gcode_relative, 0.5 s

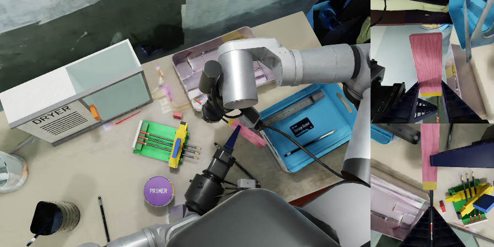R 339 -211 153, 1 0 -100, -38 92 0, 5. L 256 -234 158, 44 -90 0, 0 0 -100, 40. Camera 172 -11 982, 21 -13 -97, -53 -85 0

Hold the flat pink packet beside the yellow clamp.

T1 G91 G1 X-18.4 Y-7.3 Z-0.3 A0.0 B0.0 C0.0 S0.0
T2 G91 G1 X0.0 Y-0.1 Z0.0 A0.0 B0.0 C0.0 S0.0
